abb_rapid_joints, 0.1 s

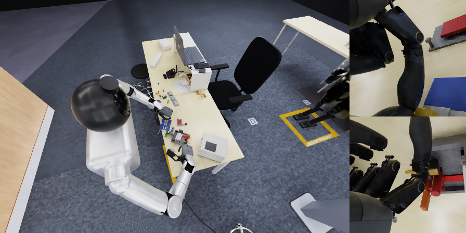R joints -42 -34 67 -82 30 26 -29, 322 -159 71, -31 13 -94, 39 92 0, 37, tips 22 90 50, 6 151 132, -22 87 78, -43 102 82, -63 120 75. L joints -20 31 -53 -89 -46 -20 7, 336 198 23, 1 0 -100, -85 53 -1, 0, tips 21 -62 66, 12 -118 126, -18 -101 59, -38 -117 63, -56 -130 67. Camera 177 -462 1081, 19 52 -83, 94 -34 0
T_ROB_R: MoveAbsJ [-42.2,-33.9,67.4,-82.3,30.2,25.8,-28.8], vmax, fine, tool0;
T_ROB_R: g_MoveTo 37.0;
T_ROB_R: Set_thumb [21.8,89.7,50.5];
T_ROB_R: Set_index [6.5,151.2,132.4];
T_ROB_R: Set_middle [-22.4,86.5,78.2];
T_ROB_R: Set_ring [-43.2,102.2,81.5];
T_ROB_R: Set_little [-62.8,119.5,75.4];
T_ROB_L: MoveAbsJ [-20.3,31.3,-52.6,-89.4,-46.0,-20.4,7.4], vmax, fine, tool0;
T_ROB_L: g_MoveTo 0.0;
T_ROB_L: Set_thumb [20.6,-61.5,65.8];
T_ROB_L: Set_index [12.3,-117.8,125.7];
T_ROB_L: Set_middle [-18.1,-101.5,58.8];
T_ROB_L: Set_ring [-37.5,-117.3,63.5];
T_ROB_L: Set_little [-55.6,-129.6,67.2];

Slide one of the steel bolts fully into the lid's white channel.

T_ROB_R: g_MoveTo 39.6;
T_ROB_R: Set_thumb [21.8,90.0,50.3];
T_ROB_R: Set_index [6.5,150.7,132.3];
T_ROB_L: MoveAbsJ [-20.0,31.1,-52.9,-89.6,-46.1,-20.7,7.7], vmax, fine, tool0;
T_ROB_L: Set_index [12.4,-117.9,125.8];
